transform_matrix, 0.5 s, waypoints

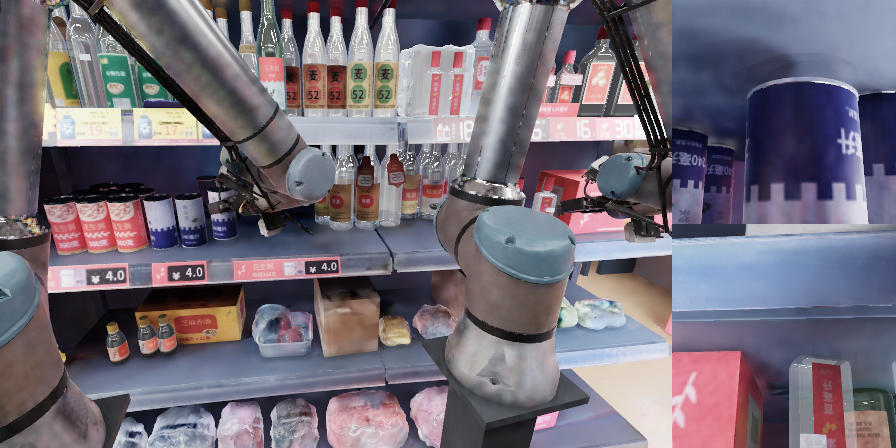R 280 -726 -207, 89 -17 -42, 19 98 0, 87. L 512 109 -202, 74 60 -30, -63 78 0, 60. Camera -330 35 30, 91 -24 -33, -25 -97 0
right matrix: -0.416 0.186 0.890 0.280 0.078 0.983 -0.168 -0.726 -0.906 -0.001 -0.423 -0.207; gripper: 0.087
left matrix: -0.236 -0.629 0.740 0.512 -0.190 0.777 0.600 0.109 -0.953 0.001 -0.303 -0.202; gripper: 0.060

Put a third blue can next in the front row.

right matrix: -0.419 0.187 0.889 0.279 0.082 0.982 -0.168 -0.726 -0.904 0.003 -0.427 -0.207; gripper: 0.088
left matrix: -0.229 -0.661 0.714 0.511 -0.198 0.750 0.631 0.117 -0.953 0.004 -0.303 -0.217; gripper: 0.019
